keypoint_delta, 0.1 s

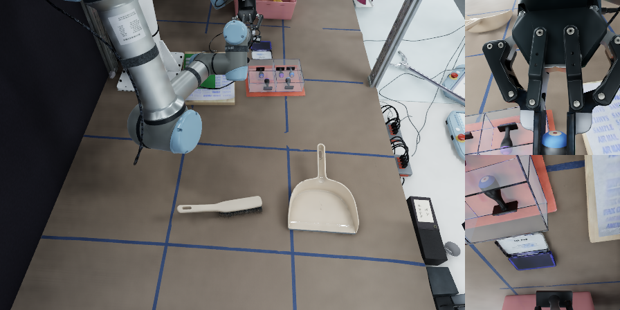R 68 825 1159, 18 62 76, -97 0 23, 23. L 74 840 1187, 4 67 -74, -99 14 7, 28. Camera 1000, 1 82 57, 100 -1 0

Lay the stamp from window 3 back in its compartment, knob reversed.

R500500500478500505522500495 L498501499528496498472504502
